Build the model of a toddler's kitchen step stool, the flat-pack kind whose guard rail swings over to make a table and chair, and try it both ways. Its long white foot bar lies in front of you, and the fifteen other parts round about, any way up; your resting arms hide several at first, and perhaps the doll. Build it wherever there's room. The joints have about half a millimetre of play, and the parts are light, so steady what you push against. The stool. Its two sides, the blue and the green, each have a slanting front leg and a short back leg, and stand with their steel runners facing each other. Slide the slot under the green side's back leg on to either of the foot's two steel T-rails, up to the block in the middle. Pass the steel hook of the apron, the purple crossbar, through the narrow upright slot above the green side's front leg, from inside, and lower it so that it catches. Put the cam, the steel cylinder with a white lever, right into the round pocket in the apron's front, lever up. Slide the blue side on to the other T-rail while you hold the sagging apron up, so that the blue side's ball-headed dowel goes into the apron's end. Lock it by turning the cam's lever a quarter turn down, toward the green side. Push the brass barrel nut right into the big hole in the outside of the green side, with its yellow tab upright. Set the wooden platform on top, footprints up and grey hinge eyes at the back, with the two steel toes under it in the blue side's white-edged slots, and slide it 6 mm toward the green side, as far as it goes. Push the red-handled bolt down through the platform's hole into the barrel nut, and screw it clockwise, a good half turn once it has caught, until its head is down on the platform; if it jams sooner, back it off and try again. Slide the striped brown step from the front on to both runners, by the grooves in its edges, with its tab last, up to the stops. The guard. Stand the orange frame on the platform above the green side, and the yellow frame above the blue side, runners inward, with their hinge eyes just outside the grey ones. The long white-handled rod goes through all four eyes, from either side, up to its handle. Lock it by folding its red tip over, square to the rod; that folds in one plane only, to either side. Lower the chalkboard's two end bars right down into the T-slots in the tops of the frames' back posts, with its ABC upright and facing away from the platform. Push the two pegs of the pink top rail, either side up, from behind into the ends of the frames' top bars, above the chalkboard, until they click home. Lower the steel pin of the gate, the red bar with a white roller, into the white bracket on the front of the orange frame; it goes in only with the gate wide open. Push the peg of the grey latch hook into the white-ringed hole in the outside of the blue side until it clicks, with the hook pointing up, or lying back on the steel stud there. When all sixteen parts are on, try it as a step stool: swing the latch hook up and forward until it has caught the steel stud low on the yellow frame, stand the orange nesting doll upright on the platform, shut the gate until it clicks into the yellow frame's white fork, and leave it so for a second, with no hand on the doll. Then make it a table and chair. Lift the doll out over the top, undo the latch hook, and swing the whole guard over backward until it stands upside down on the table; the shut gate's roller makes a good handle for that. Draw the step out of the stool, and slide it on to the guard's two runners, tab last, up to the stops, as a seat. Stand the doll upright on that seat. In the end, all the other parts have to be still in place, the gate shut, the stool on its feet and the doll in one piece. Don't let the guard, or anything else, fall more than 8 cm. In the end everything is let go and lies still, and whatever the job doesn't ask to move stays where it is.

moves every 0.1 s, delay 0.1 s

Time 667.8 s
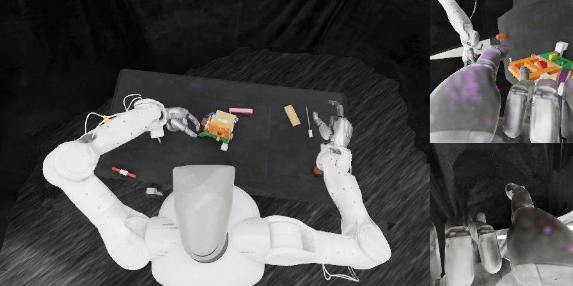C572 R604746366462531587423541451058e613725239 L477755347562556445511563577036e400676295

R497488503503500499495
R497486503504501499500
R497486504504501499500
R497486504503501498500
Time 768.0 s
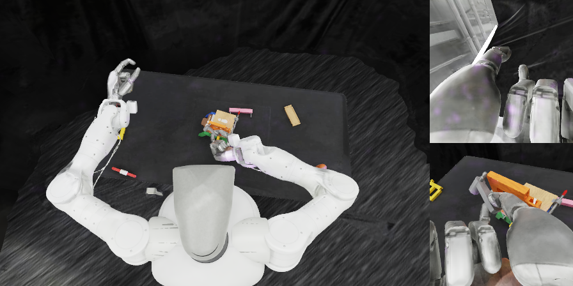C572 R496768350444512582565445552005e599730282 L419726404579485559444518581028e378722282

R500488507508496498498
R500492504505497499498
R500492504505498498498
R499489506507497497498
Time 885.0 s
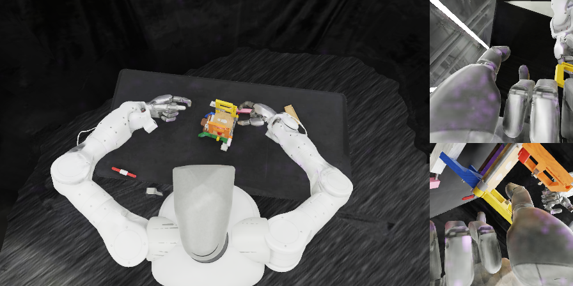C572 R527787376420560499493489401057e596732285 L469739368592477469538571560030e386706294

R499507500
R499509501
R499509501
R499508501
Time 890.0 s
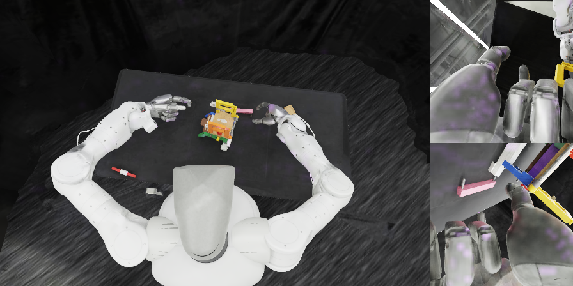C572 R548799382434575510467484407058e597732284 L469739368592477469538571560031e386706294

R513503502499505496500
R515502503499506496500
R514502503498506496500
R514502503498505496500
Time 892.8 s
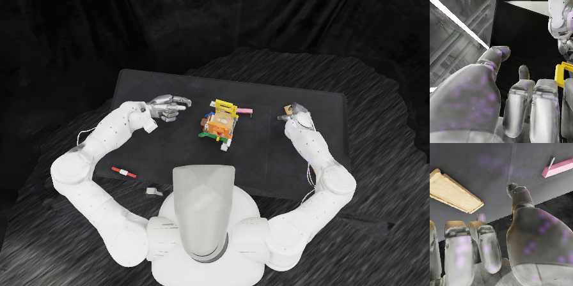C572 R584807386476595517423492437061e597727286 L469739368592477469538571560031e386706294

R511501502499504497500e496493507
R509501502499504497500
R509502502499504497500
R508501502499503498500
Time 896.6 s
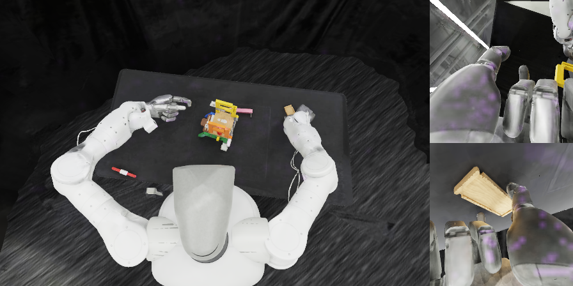C572 R597818389491598515413500451061e585726298 L469739368592477469538571560031e386706294

R499502502499500500491
R499501502500500500493
hold
R499500501500500500460e497496504
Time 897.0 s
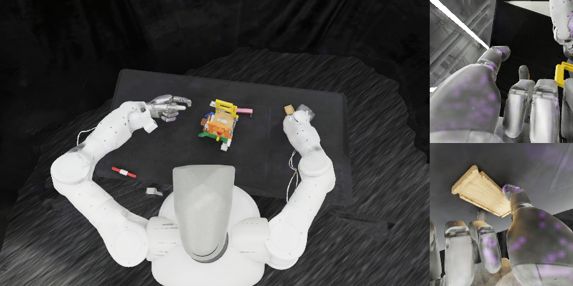C572 R597819390492599515413500451048e584727299 L469739368592477469538571560031e386706294

R500500500500500500460e497496503
R500499500500500500464
R500500500500500500464
R500500500500500500464
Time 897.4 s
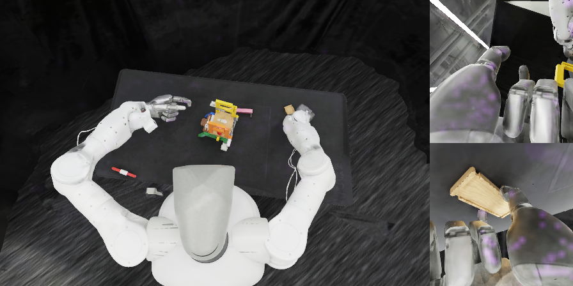C572 R597818390491599515413500451040e583726300 L469739368592477469538571560031e386706294

R500496500
R500492500
R501488500
R501486500
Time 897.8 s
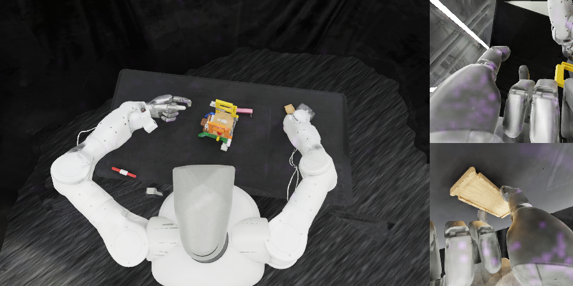C572 R596816390491599514413499451040e584724300 L469739368592477469538571560031e386706294

R501485500
R501491500
R501493500e499488504
R500492500e499486504
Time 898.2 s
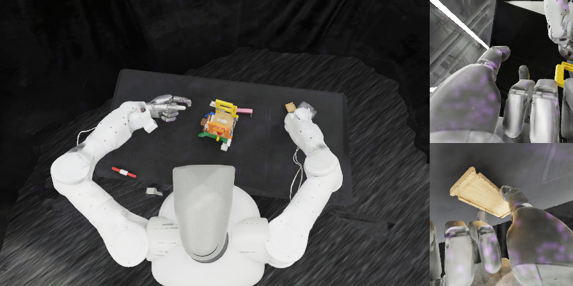C572 R596812390491599514413499451040e587720299 L469739368592477469538571560031e386706294

R500493501
hold
hold
hold
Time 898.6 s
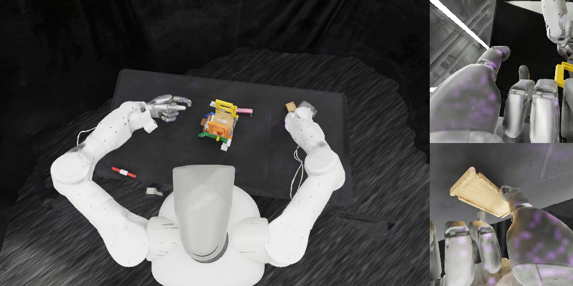C572 R596810390491599514413500451040e587717300 L469739368592477469538571560031e386706294

hold
R496496499501499500490
R491492497502497500490
R492492497501496500490
R492492497501496500490
R491491497502495501490
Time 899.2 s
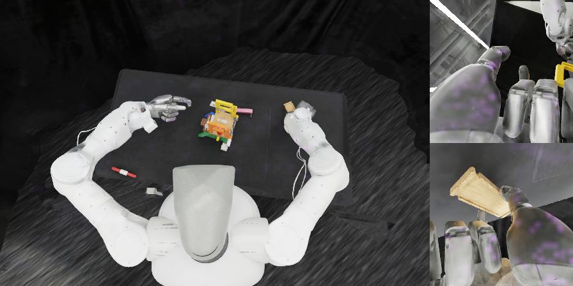C572 R593807389491598516415500447040e589714299 L469739368592477469538571560031e386706294

R491490497502496501490e501483501
R491490497502496500490e499482503
R489490498502495500490
R490491497501495500490
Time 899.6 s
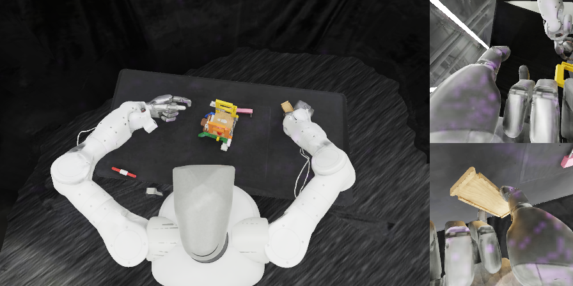C572 R589803388489598518419501442040e590708298 L469739368592477469538571560031e386706294

R491491496501495500490
R494493498501497501490
R494493498502497501490e497488502
R491492497502496500490e496485502
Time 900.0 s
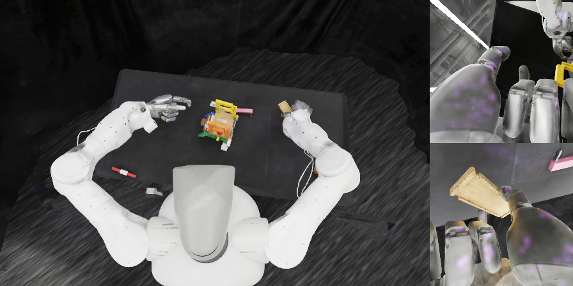C572 R586800387487597519422502437040e592705297 L469739368592477469538571560031e386706294

R489490497502496500490
R489491497501496501490
R491491497501495500490
R490490497502495500490
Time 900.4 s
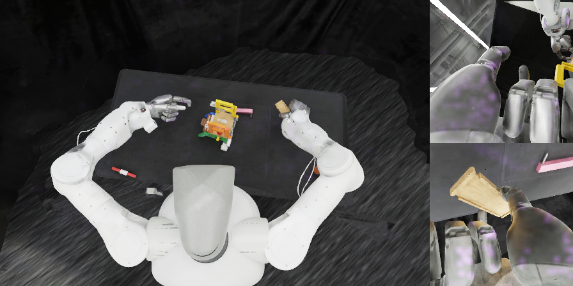C572 R581796386485597520426503433040e591700297 L469739368592477469538571560031e386706294

R490490497502496501490e497486501
R491491496502496501490e495485502
R490490497502495500490
R490491497501495500490
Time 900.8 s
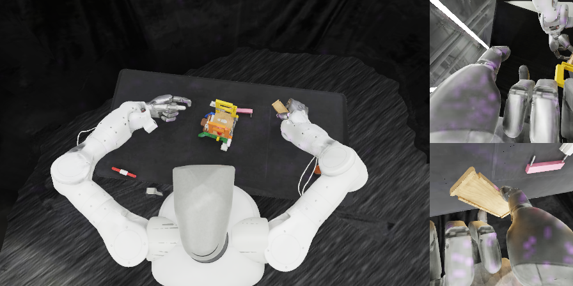C572 R577792384483596522430504428040e591695296 L469739368592477469538571560031e386706294

R490491497501495500490
R490491496502496501490
R490490497502496501490
R490490497502495500490e495487500
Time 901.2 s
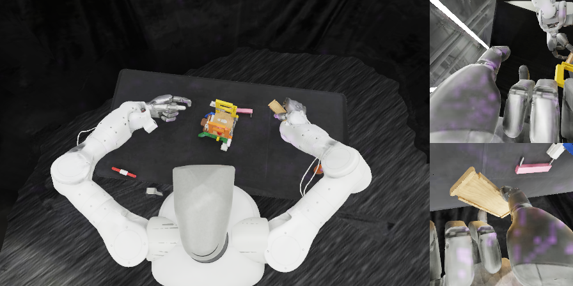C572 R573788383481596523435506424040e592692295 L469739368592477469538571560031e386706294

R490491496502495500490e494487501
R489491497501496500490
R494495498
R494494498501497500490
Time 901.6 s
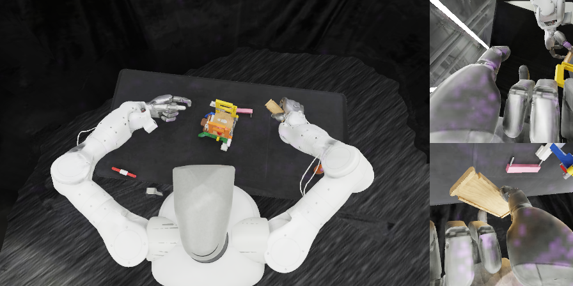C572 R569784382480595524440507421040e591688295 L469739368592477469538571560031e386706294

R492492497502496501490
R490491497502495501490
R490491497501495500490e496490499
R490490497501496500490e495489499
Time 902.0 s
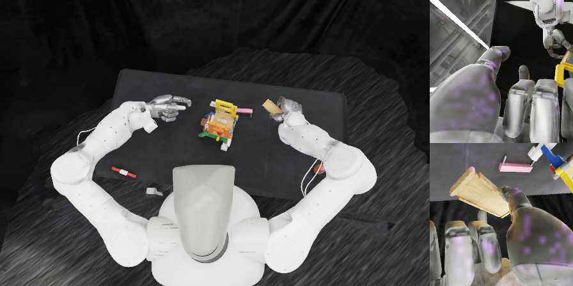C572 R565781381478594525444508417040e591686293 L469739368592477469538571560031e386706294

R490490497502496501490
R490491496502495501490
R490491496502495500490
R490491497502496500490
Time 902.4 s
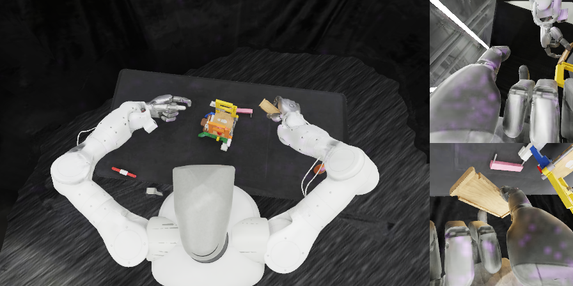C572 R560777379475594525451511414040e591682292 L469739368592477469538571560031e386706294

R490491497502496501490
R490490497501495501490
R490490496501495500490
R490491496502496500490
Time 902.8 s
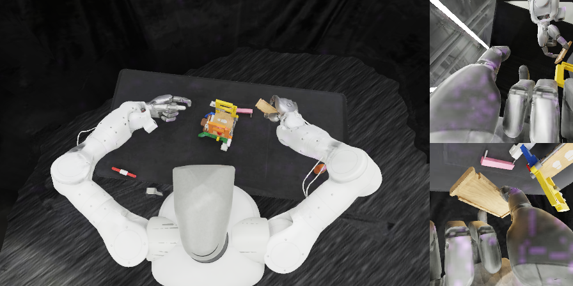C572 R557773378473593526455512411040e591680291 L469739368592477469538571560031e386706294

R490491497502496501490
R490491497502495501490
R490491496502495500490
R494494498e497494499
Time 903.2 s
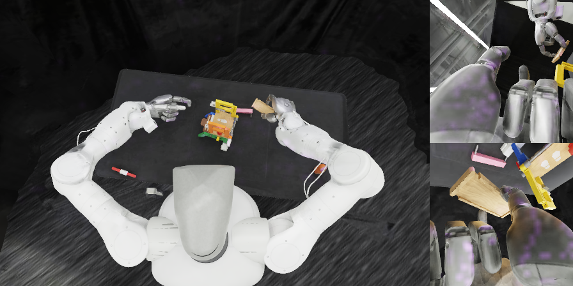C572 R552769377471592527461514409040e591678290 L469739368592477469538571560031e386706294

R494494498501497500490
R491492497501496500490
R490491497501496501490
R490491496501495501490
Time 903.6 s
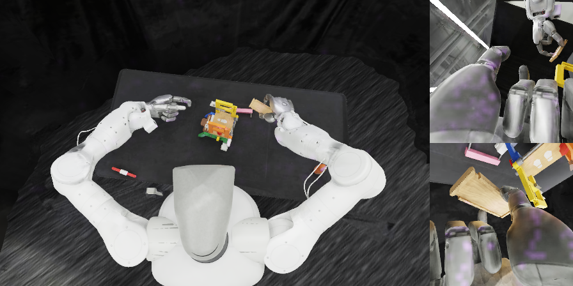C572 R549766376470591527465516407040e591676289 L469739368592477469538571560031e386706294

R490491496502495500490
R490491496502496500490
R490491497502496501490
R490490497502495501490
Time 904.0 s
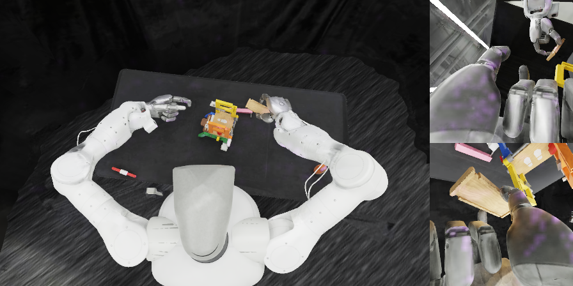C572 R545762375467591527471518406040e591674287 L469739368592477469538571560031e386706294

R490490497501495500490
R489491496501495500490
R489491496502495500490
R490490497502496501490
